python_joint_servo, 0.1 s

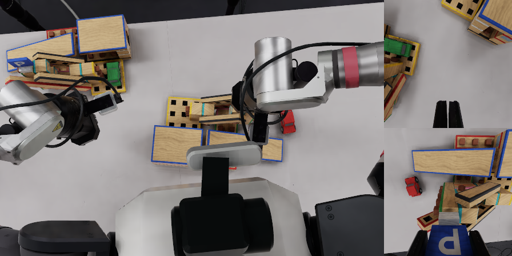R joints -90 -63 89 -122 107 -68 4, 282 -144 228, 1 0 -100, 17 99 0, 46. L joints -33 73 -42 -115 -113 -58 -62, 288 247 173, 9 -25 -96, -95 -31 -1, 0. Camera 82 21 1224, 15 -2 -99, -10 -100 0
right.servo_j([-1.562, -1.108, 1.551, -2.133, 1.861, -1.192, 0.073])
right.gripper.move(0.046)
left.servo_j([-0.580, 1.275, -0.731, -2.004, -1.970, -1.005, -1.078])
left.gripper.move(0.000)

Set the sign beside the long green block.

right.servo_j([-1.557, -1.104, 1.554, -2.125, 1.865, -1.188, 0.074])
right.gripper.move(0.000)
